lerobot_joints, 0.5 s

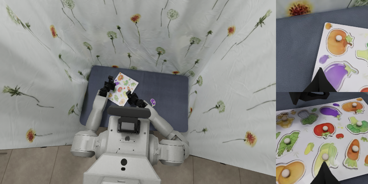R joints -2 -27 46 107 -19 -33 3, 434 75 55, 51 64 -57, 77 -63 -2, 0. L joints -9 18 -6 -102 11 39 8, 564 226 46, 76 -21 -62, -27 -96 0, 0. Camera 37 -35 1371, 32 1 -95, 8 -100 2
{"right_j1.pos": -1.9, "right_j2.pos": -27.2, "right_j3.pos": 46.1, "right_j4.pos": 107.2, "right_j5.pos": -18.8, "right_j6.pos": -33.3, "right_j7.pos": 2.9, "right_grip.pos": 0, "left_j1.pos": -9.0, "left_j2.pos": 17.6, "left_j3.pos": -5.8, "left_j4.pos": -101.8, "left_j5.pos": 10.7, "left_j6.pos": 38.6, "left_j7.pos": 8.4, "left_grip.pos": 0}

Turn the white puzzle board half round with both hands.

{"right_j1.pos": -19.5, "right_j2.pos": -28.5, "right_j3.pos": 48.3, "right_j4.pos": 91.9, "right_j5.pos": -18.4, "right_j6.pos": -29.2, "right_j7.pos": 24.6, "right_grip.pos": 0, "left_j1.pos": -25.1, "left_j2.pos": 7.8, "left_j3.pos": 0.6, "left_j4.pos": -114.3, "left_j5.pos": 11.1, "left_j6.pos": 36.3, "left_j7.pos": -6.0, "left_grip.pos": 0}
